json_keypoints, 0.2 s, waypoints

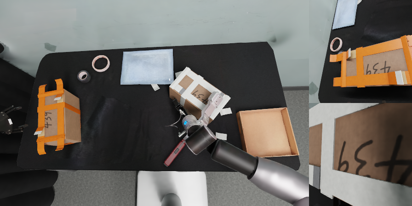R 514 -54 68, 65 18 -74, -51 -63 -59, 69. L 431 602 185, 53 -43 -74, -85 -17 -51, 69. Camera 288 -4 863, 28 9 -96, 2 -100 -8
{"right": {"points": [436.3, -75.6, 157.5, 536.6, -26.6, 94.8, 491.3, -82.3, 42.1]}, "left": {"points": [368.0, 652.9, 273.1, 393.5, 594.4, 162.3, 468.6, 609.0, 207.3]}}

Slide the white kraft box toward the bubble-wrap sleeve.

{"right": {"points": [438.5, -76.7, 158.8, 539.4, -27.6, 97.0, 493.9, -83.6, 43.4]}, "left": {"points": [368.0, 652.6, 271.8, 393.1, 593.6, 160.8, 469.3, 608.7, 206.6]}}
